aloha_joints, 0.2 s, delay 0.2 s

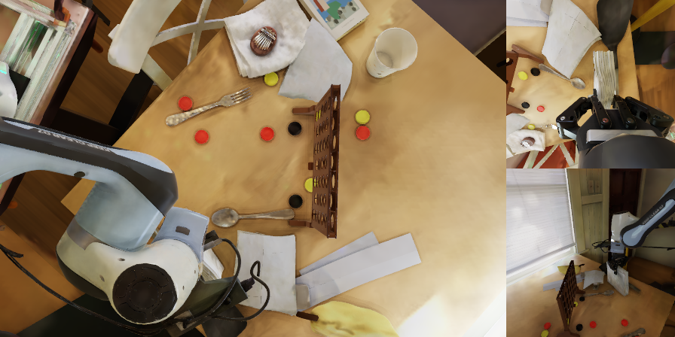R joints -9 18 1 -122 -1 140 -150, 568 -80 130, 0 0 -100, -59 -81 0, 30. Camera 626 81 921, -2 4 -100, 91 42 0
[-0.160, 0.308, 0.021, -2.133, -0.025, 2.443, -2.622, 0.34]

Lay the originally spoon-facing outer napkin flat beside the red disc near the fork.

[-0.158, 0.262, 0.022, -2.128, -0.026, 2.388, -2.613, 0.55]
